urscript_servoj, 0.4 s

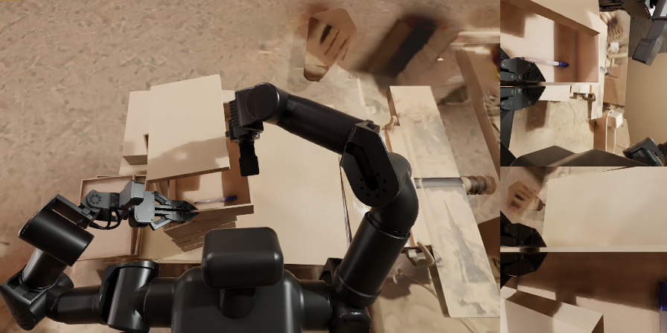R joints 37 -166 -54 -90 -12 -34 57, 467 7 500, 33 4 -94, -15 99 0, 6. L joints 2 59 54 -156 79 74 -58, 224 140 517, 11 -82 -57, -99 -14 1, 6. Camera 1 -33 1341, 40 2 -91, 2 -100 -1
servoj([0.6382, -2.8922, -0.9391, -1.5748, -0.2093, -0.5982, 0.9988]) # right
rq_move(241) # right
servoj([0.0291, 1.0346, 0.9410, -2.7302, 1.3724, 1.2921, -1.0103]) # left
rq_move(240) # left

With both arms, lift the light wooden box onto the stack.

servoj([0.7054, -2.9164, -1.0146, -1.5158, -0.1845, -0.6099, 1.0380]) # right
rq_move(255) # right
servoj([0.1141, 1.0019, 1.0568, -2.7525, 1.3359, 1.2973, -1.0636]) # left
rq_move(255) # left
